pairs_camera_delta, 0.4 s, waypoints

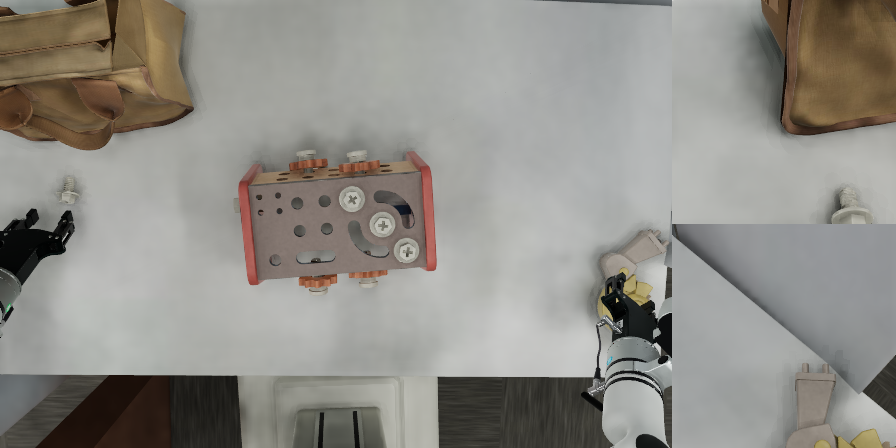R 418 102 783, 43 -41 80, 71 70 -2, 50. L -417 -6 805, 2 -56 83, 100 5 1, 45. Camera 858, 0 13 -99

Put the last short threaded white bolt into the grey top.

R: position x=+0 y=+0 z=+0 rotation rx=+0.0 ry=+0.1 rz=+0.0 grip=+1 | L: position x=+10 y=-20 z=+26 rotation rx=+0.9 ry=+0.8 rz=+0.2 grip=+1
